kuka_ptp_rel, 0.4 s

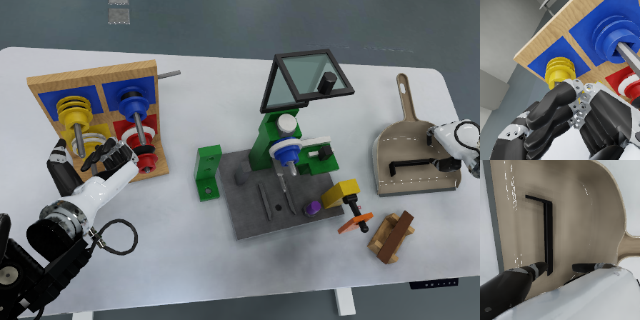R joints 41 -41 12 52 -114 -12 -14, 475 -429 67, 25 6 -97, 96 10 25, 30, tips -33 98 197, -38 153 215, -44 110 161, -64 116 153, -85 122 146. L joints 5 41 -76 -111 -117 18 -27, 403 334 215, 78 50 -38, 17 -74 -65, 52, tips 39 99 193, 42 182 205, 46 120 151, 68 124 144, 89 128 137. Camera 146 195 762, 39 -19 -90, -7 -98 18

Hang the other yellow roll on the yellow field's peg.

R: GRIP(32.3)
L: PTP_REL {A1 -4.90, A2 0.19, A3 2.28, A4 4.39, A5 -1.40, A6 0.98, A7 0.51}
L: GRIP(57.0)
